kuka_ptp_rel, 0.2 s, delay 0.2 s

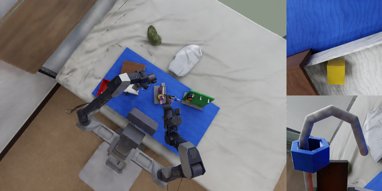R joints 45 94 -40 -61 -17 54, 396 -70 309, 83 49 -27, -5 -42 -91, 37. L joints -30 131 -123 68 32 58, 400 188 112, 4 36 -93, -100 -1 -5, 31. Camera 208 -14 1204, 13 9 -99, 55 -83 -1

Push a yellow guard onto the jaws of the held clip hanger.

R: PTP_REL {A1 -0.12, A2 0.01, A3 0.22, A4 -0.25, A5 0.25, A6 -0.34}
R: GRIP(0.0)
